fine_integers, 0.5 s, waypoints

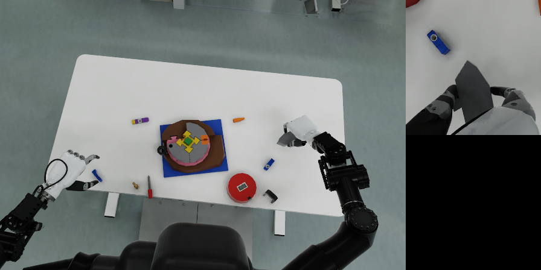R 501 -323 73, -7 21 -98, 97 25 -2, 44, tips 16 121 189, 18 182 205, -4 127 155, -24 136 149, -45 144 144. L 296 329 180, 26 -64 -72, 94 -1 35, 68, tips 1 91 201, 0 189 213, 23 124 157, 41 135 149, 59 146 140. Camera 66 -23 1223, 34 1 -94, 9 -100 2
50107,-32317,7263,-18052,-23345,-1816,4373,1607,12123,18940,1808,18193,20499,-418,12717,15499,-2449,13568,14885,-4476,14445,14383,29570,32935,18030,18106,15760,-3146,6769,133,9145,20083,15,18888,21319,2256,12397,15721,4073,13544,14878,5872,14574,14013

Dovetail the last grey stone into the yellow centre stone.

52861,-21038,14673,-16330,-24313,-2211,0,1606,12123,18940,1804,18183,20501,-418,12717,15499,-2449,13568,14884,-4474,14444,14378,29597,32944,18071,18154,15768,-3194,7104,210,9274,20094,61,18812,21340,2256,12397,15721,4073,13544,14878,5870,14572,14007
